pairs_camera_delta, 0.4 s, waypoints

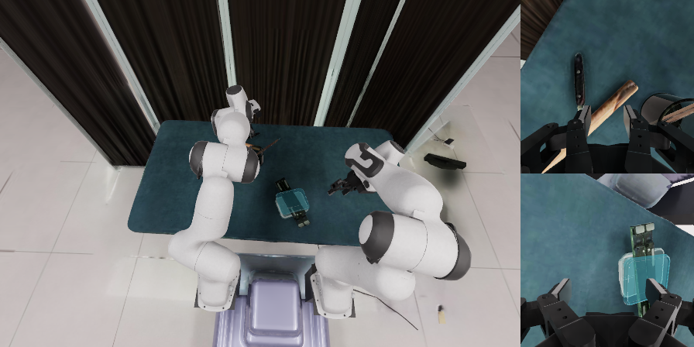R 342 86 1157, -44 55 71, -86 -3 -51, 81. L -57 -222 1412, 17 42 89, 50 74 -45, 38. Camera 1229, -1 -50 -86

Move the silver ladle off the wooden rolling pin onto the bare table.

R: position x=+0 y=+0 z=+0 grip=-1 | L: position x=-4 y=-22 z=+34 rotation rx=+1.2 ry=-1.8 rz=-4.9
